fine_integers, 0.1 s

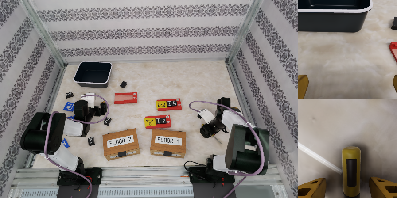R 217 -327 14, 16 13 -98, 59 -81 -1, 45. L 380 281 57, 90 -4 -44, -5 -100 -1, 93. Camera -167 -41 893, 56 2 -83, -1 -100 -3
21660,-32711,1439,-29020,-9379,-3010,4494,38013,28071,5672,26520,-793,16474,9300

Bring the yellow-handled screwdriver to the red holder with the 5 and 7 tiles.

21954,-32788,1528,-29103,-9383,-3113,4381,38017,28070,5679,26518,-793,16477,9300
